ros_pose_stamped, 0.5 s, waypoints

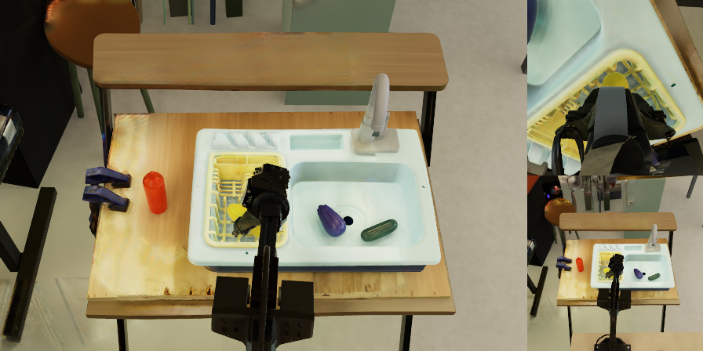R 352 11 36, 13 17 -98, -79 62 1, 33. Camera -174 8 939, 56 -2 -83, 1 -100 2
pose: {position: {x: 0.3522, y: 0.0112, z: 0.0358}, orientation: {x: -0.434, y: 0.894, z: 0.050, w: 0.098}}
gripper: {position: 0.0326}

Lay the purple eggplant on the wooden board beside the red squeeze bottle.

pose: {position: {x: 0.3526, y: 0.0176, z: 0.0312}, orientation: {x: -0.437, y: 0.892, z: 0.055, w: 0.099}}
gripper: {position: 0.0449}
